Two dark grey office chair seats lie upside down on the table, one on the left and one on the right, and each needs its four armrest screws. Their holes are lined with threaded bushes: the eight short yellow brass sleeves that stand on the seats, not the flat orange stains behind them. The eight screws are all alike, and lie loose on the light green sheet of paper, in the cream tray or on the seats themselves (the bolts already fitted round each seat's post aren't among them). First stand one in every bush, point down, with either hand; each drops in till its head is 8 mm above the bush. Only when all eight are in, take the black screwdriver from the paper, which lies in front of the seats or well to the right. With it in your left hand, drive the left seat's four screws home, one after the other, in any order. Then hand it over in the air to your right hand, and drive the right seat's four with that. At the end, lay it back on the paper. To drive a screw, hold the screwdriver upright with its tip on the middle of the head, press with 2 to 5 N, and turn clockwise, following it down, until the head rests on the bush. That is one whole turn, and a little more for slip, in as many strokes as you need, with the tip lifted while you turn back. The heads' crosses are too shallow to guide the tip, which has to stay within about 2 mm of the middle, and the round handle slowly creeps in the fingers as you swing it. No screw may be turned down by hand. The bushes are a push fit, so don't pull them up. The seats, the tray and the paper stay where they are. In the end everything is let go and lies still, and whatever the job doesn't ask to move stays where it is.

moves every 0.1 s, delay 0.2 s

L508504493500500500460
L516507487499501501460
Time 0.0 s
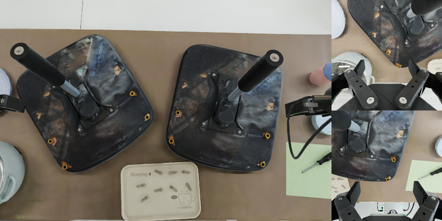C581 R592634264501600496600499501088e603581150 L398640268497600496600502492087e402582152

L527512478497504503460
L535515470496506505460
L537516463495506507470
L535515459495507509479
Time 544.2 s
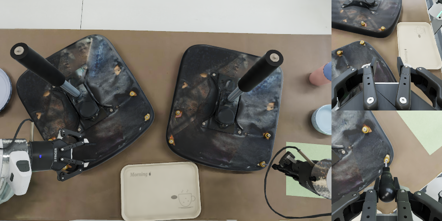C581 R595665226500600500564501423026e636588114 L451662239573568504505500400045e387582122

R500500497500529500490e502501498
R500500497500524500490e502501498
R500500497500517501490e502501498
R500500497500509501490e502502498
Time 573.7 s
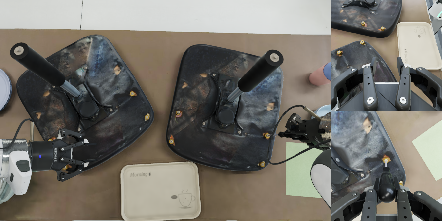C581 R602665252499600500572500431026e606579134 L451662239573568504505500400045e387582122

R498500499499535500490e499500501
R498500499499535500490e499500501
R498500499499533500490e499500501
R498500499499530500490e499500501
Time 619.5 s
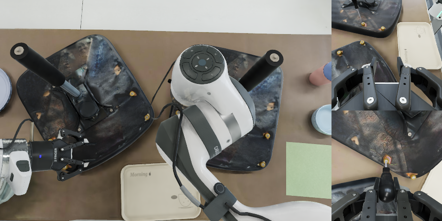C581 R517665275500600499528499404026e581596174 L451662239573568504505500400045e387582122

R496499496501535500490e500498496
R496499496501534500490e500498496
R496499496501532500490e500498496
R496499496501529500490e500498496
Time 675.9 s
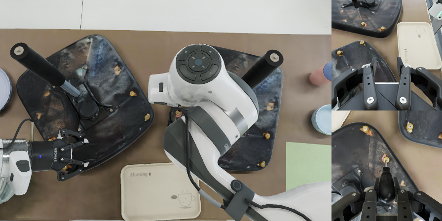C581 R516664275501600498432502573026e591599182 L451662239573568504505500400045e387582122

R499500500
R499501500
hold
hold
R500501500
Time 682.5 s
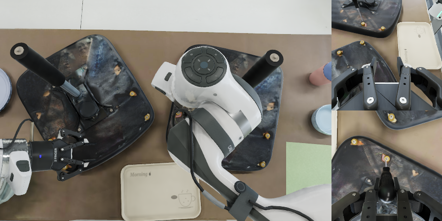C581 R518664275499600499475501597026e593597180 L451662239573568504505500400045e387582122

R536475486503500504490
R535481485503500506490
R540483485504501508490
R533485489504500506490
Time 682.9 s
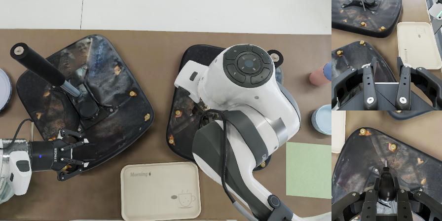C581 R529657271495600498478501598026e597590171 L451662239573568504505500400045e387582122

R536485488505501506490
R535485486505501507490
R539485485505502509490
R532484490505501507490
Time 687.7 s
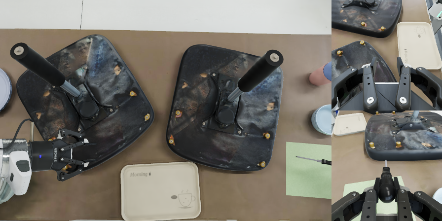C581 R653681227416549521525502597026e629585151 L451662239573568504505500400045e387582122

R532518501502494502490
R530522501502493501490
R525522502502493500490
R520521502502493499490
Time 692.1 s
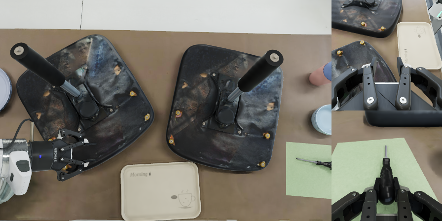C581 R669713224413546518521502598026e655603160 L451662239573568504505500400045e387582122

R498496499
R497495499
R496496498
R496496498
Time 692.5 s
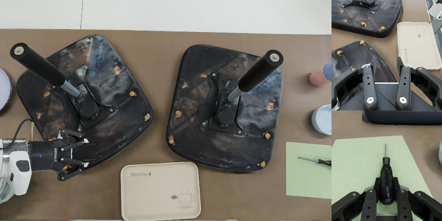C581 R671714225413546518521500598026e656604160 L451662239573568504505500400045e387582122

R496496498
R496496498
R497496499
R498497499
R498497499
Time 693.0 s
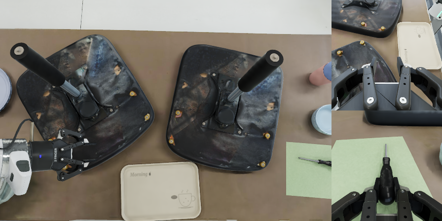C581 R670713225413546518520500598026e656604160 L451662239573568504505500400045e387582122

R499498499
R499498499
R499498499
R498499499
hold
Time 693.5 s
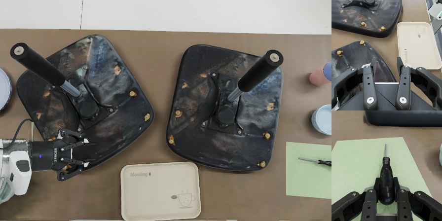C581 R670713225413546518520500598026e655603160 L451662239573568504505500400045e387582122

hold
hold
hold
R501501502500501499520
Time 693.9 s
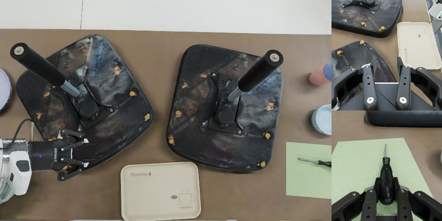C581 R670712224413546518520500598026e655603160 L451662239573568504505500400045e387582122

R501501502500501499520
R501501502500501499520
R501501502500501500513
R501502502
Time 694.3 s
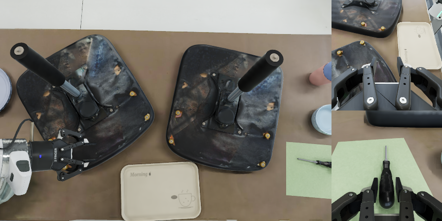C581 R670712224413546518520500598039e655603160 L451662239573568504505500400045e387582122

R501502502
R501502502
R501502502
R501502501
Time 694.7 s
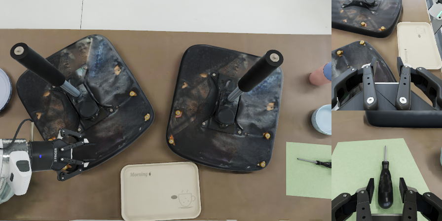C581 R670712224413546518521500598046e655603160 L451662239573568504505500400045e387582122

R500502501
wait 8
R502490500
R503480500
R509460499499500496500
R515440497498499492500
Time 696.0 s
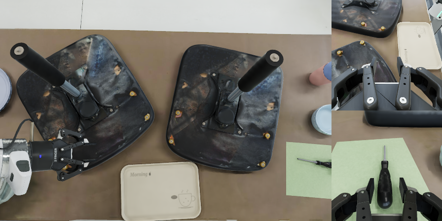C581 R670712224413546519521500598046e654602160 L451662239573568504505500400045e387582122

R521425494497499486500
R525419489496498482500
R523429485495498482500
R520441484494497483500
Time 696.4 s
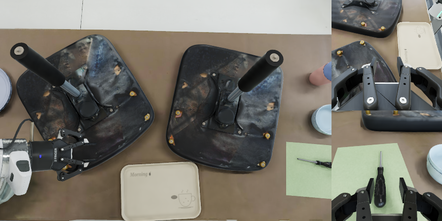C581 R674700226417552520523499597046e649597157 L451662239573568504505500400045e387582122

R515458485495497488500
R512471486495497492500
R509482487495497495500
R507488487495497498500
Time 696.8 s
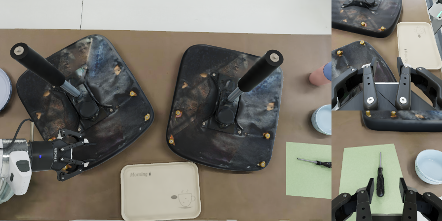C581 R680682225427565520524497597046e639590152 L451662239573568504505500400045e387582122

R504492488496497499500
R503494489496497499500
R502495489496497499500
R502495489496496499500
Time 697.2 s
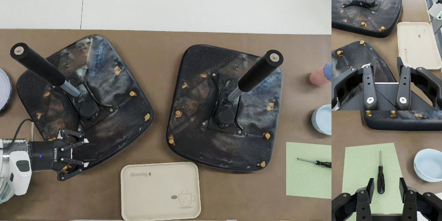C581 R682680224428567519524497597046e638589151 L451662239573568504505500400045e387582122

R502495489496496499500
R502495492497497499500
R502496496
R501498498
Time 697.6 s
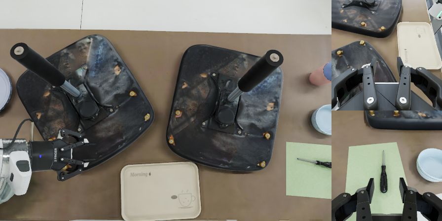C581 R682679223428568516522499598046e638589151 L451662239573568504505500400045e387582122

hold
hold
hold
hold
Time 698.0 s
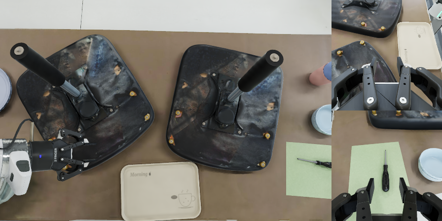C581 R683678222428568515521501598046e638589151 L451662239573568504505500400045e387582122

hold
hold
hold
hold
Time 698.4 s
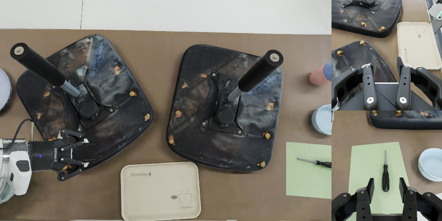C581 R683678222428568515521501598046e638589151 L451662239573568504505500400045e387582122

hold
hold
hold
hold
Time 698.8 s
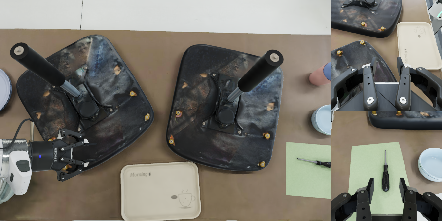C581 R683678222428568515521501598046e638589151 L451662239573568504505500400045e387582122

hold
hold
hold
hold
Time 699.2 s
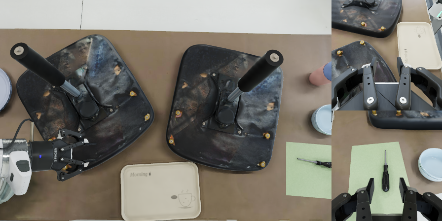C581 R683678222428568515521501598046e638589151 L451662239573568504505500400045e387582122

done
